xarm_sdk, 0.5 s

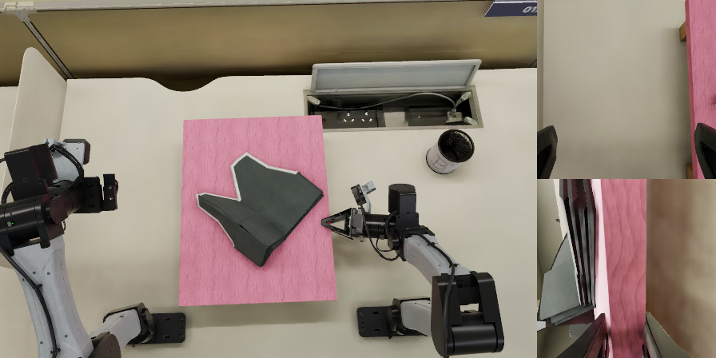R 230 -143 99, 16 94 -30, -1 -30 -95, 25. L 272 355 313, 48 1 -88, -1 -100 -1, 98. Camera 9 8 1126, 31 -1 -95, -3 -100 0
right.set_servo_cartesian([229.7, -143.2, 98.9, -107.2, -2.3, -8.7])
right.set_gripper_position(219)
left.set_servo_cartesian([272.1, 355.0, 313.4, -179.2, -28.8, -0.7])
left.set_gripper_position(850)

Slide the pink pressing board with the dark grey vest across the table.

right.set_servo_cartesian([221.1, -171.2, 95.3, -107.8, -3.3, -9.9])
right.set_gripper_position(0)
left.set_servo_cartesian([272.2, 355.0, 313.5, -179.2, -28.9, -0.7])
